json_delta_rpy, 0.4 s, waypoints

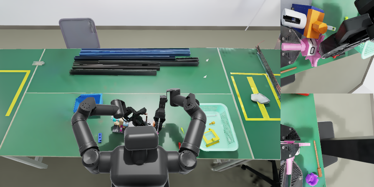R 298 -126 147, -70 11 -71, 16 99 0, 7. L 304 -69 111, -37 -70 -61, -91 14 39, 16. Camera -161 -12 1384, 54 1 -84, 1 -100 -1

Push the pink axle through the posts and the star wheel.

{"right": {"position": {"x": 0.3, "y": -0.3, "z": 0.7}, "rotation": {"roll": -0.1, "pitch": 0.0, "yaw": 0.0}, "grip": 0.24}, "left": {"position": {"x": -0.1, "y": -1.2, "z": 1.0}, "rotation": {"roll": -0.1, "pitch": 0.1, "yaw": 0.0}, "grip": 0.29}}
